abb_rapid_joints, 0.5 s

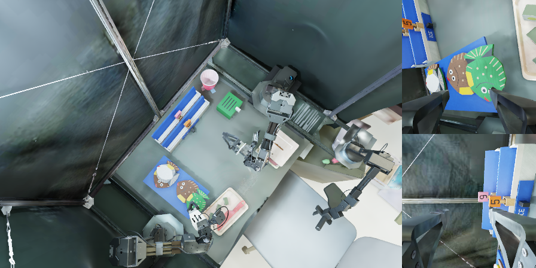R joints 21 26 13 -70 112 -136, 61 -97 207, 99 -12 -2, -2 0 -100, 53. L joints -50 -24 46 38 81 -38, -42 255 174, 51 -38 -77, -74 26 -62, 59. Camera -40 195 1511, 14 -17 -97, -78 -62 -1
T_ROB_R: MoveAbsJ [21.5,25.8,12.6,-70.0,111.9,-136.3], vmax, fine, tool0;
T_ROB_R: g_MoveTo 53.2;
T_ROB_L: MoveAbsJ [-49.9,-24.0,45.7,38.4,81.4,-37.7], vmax, fine, tool0;
T_ROB_L: g_MoveTo 59.1;

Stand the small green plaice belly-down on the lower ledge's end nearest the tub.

T_ROB_R: g_MoveTo 54.4;
T_ROB_L: MoveAbsJ [-69.9,-11.9,51.9,50.6,91.1,-56.2], vmax, fine, tool0;
T_ROB_L: g_MoveTo 59.9;
